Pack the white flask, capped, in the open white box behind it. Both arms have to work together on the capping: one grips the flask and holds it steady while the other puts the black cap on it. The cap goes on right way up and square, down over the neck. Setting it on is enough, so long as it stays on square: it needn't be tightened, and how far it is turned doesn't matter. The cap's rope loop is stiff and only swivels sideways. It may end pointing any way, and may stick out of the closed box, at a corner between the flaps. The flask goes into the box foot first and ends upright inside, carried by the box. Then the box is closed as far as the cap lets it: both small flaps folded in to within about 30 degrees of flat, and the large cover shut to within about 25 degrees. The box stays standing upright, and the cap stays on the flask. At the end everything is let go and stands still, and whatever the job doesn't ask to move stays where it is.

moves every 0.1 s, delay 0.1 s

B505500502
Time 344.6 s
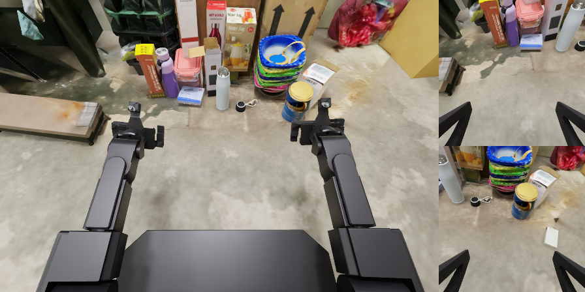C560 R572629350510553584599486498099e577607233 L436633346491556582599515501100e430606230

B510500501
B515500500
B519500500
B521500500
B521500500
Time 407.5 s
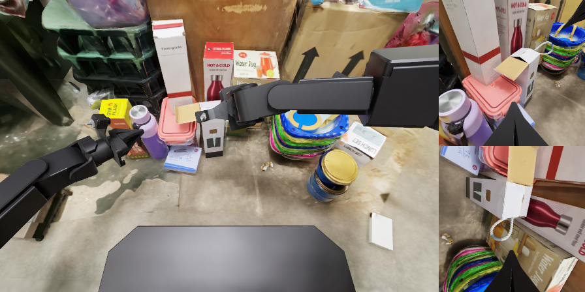C559 R510602340482578560476437574000e591535301 L447613327561528574577502436000e387574227

R544487471 L537526507498483498500
R542486469 L537525508498483498500
R536487473 L537527508498484498500
R531489476e534495475 L537530507497484498500
R522493483e524498480 L534535509495483499500
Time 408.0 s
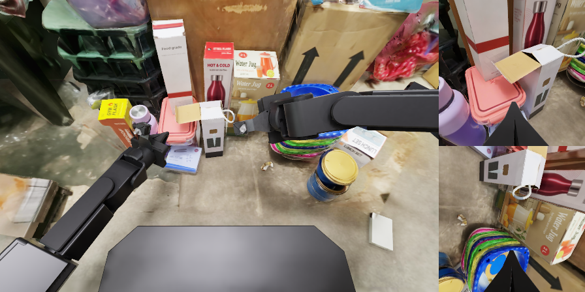C559 R530596327482578560476438574000e610531291 L462624334532529590594503465000e409592226

R515495488 L533536511495482499500
R507498495 L528529523496486499500
R503499499 L523522536497491499500
L507507548501495501500
L499502548
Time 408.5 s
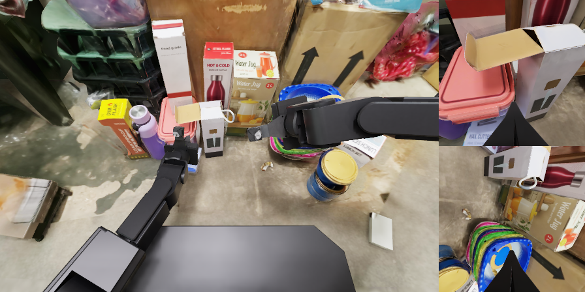C559 R533595324482578560476438575000e616530287 L474637345512534593599500487000e430601233

L493490530
L489477517
L496461510
L497454508
L507452508503500499500
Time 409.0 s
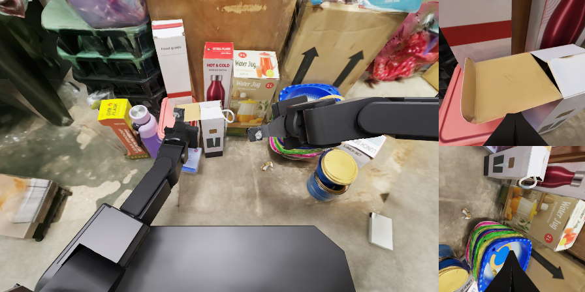C559 R534595324482578560476437574000e616530287 L472630352512537592599501487000e432600242

L515453508504500499500e510502505
L527460510504500499500e520503510
L537466511503500497500
L542476513503501497500
L542485512503501498500
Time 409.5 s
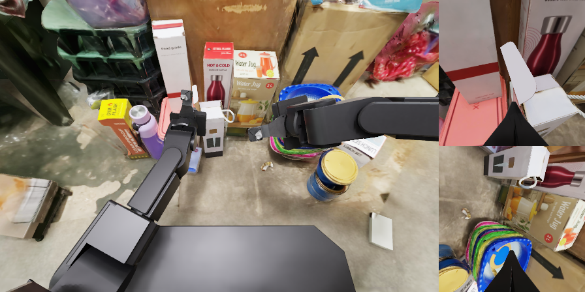C559 R534595324482578560476437574000e616530287 L481616355510536593599501489000e437601244

L537499514
L531511515
L516518512
L508520508
L503518504
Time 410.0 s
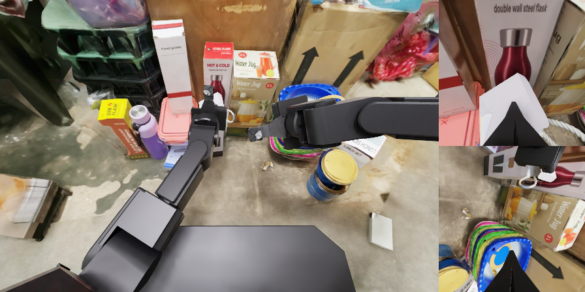C559 R534595324482578560476437574000e616530287 L494619359511533594599500489000e447600250

L503514504e498498509
L504507504e497497510
L504505504
L499506503
L498506502
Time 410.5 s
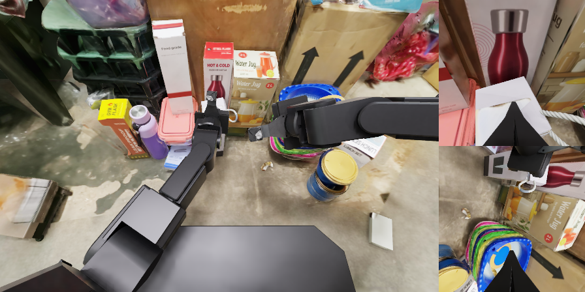C559 R534595324482578560476437574000e616530287 L496621360512532594599499488000e448600252

L498493500
L499481497
L495467486
L493457476503501500500
L487467459503501499500
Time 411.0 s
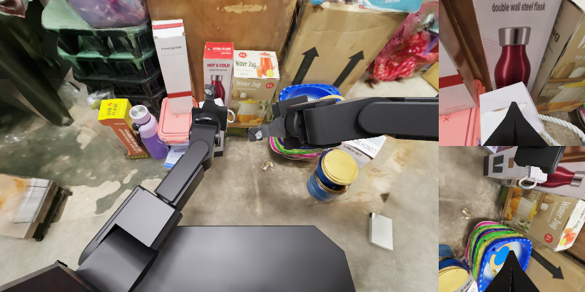C559 R534595324482578560476437574000e616530287 L493612356510535593599501489000e443600248

L482479450
L478485445
L478482447
L483480454
L486482460
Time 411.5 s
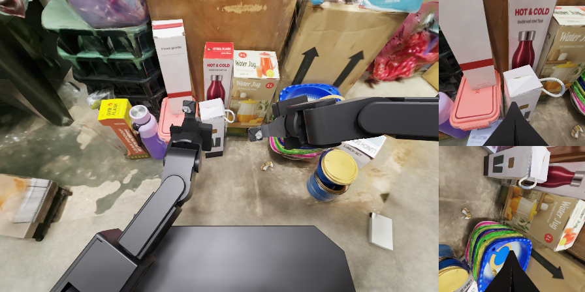C559 R534595324482578560476437574000e616530287 L482605331510535593599501489000e432602230

L491487471
L493492479
L498496490
L500498495
L501500498
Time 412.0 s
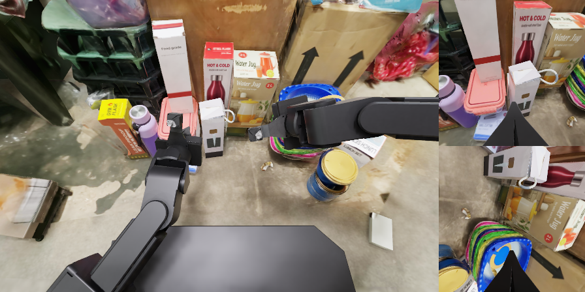C559 R534595324482578560476437574000e616530287 L479601323511534594599500488000e427601221

L501500498
L501500498
L501500498
hold
L500502499
L500502499
hold
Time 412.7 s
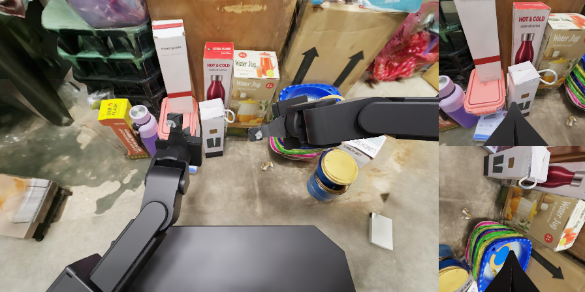C559 R534595324482578560476437574000e616530287 L479601323511533594599500488000e427601221

hold
hold
hold
hold
hold
